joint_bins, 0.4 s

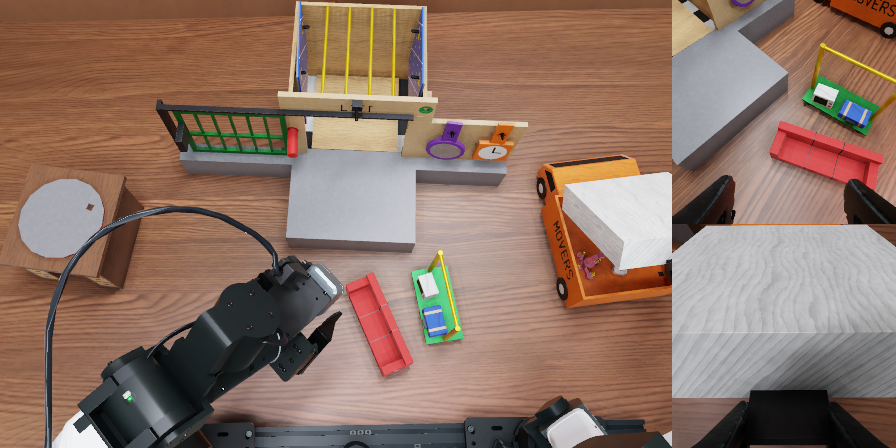R joints -56 69 66 -70 -29 -58, 202 -404 209, 53 6 -85, 11 -99 0, 36. L joints -49 44 44 -40 0 0, 169 53 220, 50 -58 -64, -76 -65 0, 51. Camera 32 31 893, 33 0 -94, -2 -100 0

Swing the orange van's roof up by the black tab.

151 143 163 123 133 154 93 128 128 128 128 128 128 135
